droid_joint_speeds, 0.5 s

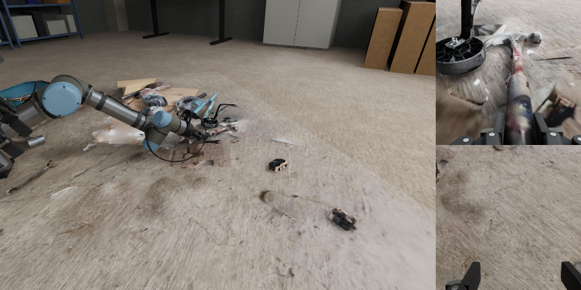R joints -72 -54 -112 -77 82 14, 378 -366 424, 48 0 -88, 3 -100 2, 88. L joints -92 -156 -62 -1 111 -15, 953 238 26, 75 32 -58, 39 -92 0, 35. Camera 561 -932 688, 33 80 -50, 93 -38 0

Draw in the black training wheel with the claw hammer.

[0.00, 0.00, 0.00, 0.00, 0.00, 0.00, 0.00, -0.07, 0.07, -0.12, -0.05, 0.25, -0.26, 1.00]
